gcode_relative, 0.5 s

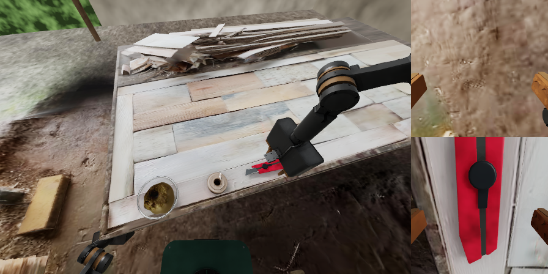R 497 -236 46, -1 -1 -100, 97 24 -1, 72. L 315 437 -406, 29 4 -96, 0 -100 -5, 72. Base. Camera 308 1 496, 55 0 -84, 0 -100 0

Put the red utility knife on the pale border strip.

T1 G91 G1 X0.5 Y-7.0 Z17.1 A-0.1 B0.4 C0.5 S72.0
T2 G91 G1 X-0.5 Y0.5 Z0.0
M100 (base) 0.0 0.0 0.1
